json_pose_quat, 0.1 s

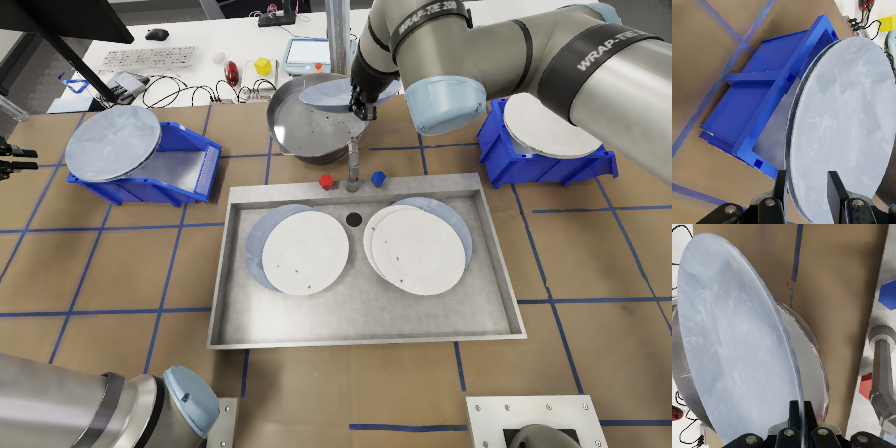R 677 -34 280, 36 23 -90, -92 -8 -39, 5. L 626 713 229, 43 -54 -72, 44 -57 69, 31. Camera 227 -10 687, 41 4 -91, -2 -100 -6
{"right": {"position": [0.677, -0.034, 0.280], "rotation": [0.211, -0.734, 0.643, -0.062], "gripper": 0.005}, "left": {"position": [0.626, 0.713, 0.229], "rotation": [0.352, 0.878, 0.299, 0.124], "gripper": 0.031}}

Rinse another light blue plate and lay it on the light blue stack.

{"right": {"position": [0.690, 0.009, 0.278], "rotation": [0.217, -0.767, 0.603, -0.005], "gripper": 0.000}}
